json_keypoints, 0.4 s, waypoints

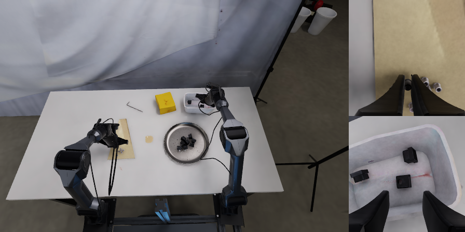R 550 -276 105, 46 3 -89, -32 -93 -19, 38. L 327 261 33, 5 -1 -100, -11 -99 1, 7. Camera -117 -44 1026, 53 -3 -85, -6 -100 0
{"right": {"points": [495.1, -279.2, 211.7, 559.7, -249.4, 110.8, 541.1, -302.8, 99.6]}, "left": {"points": [321.4, 262.8, 153.3, 325.3, 247.8, 33.5, 328.4, 274.6, 33.3]}}

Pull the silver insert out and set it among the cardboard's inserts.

{"right": {"points": [465.8, -246.5, 207.3, 511.9, -211.0, 99.2, 506.0, -262.2, 92.3]}, "left": {"points": [322.0, 264.3, 140.9, 323.2, 253.4, 21.0, 325.3, 273.3, 20.8]}}
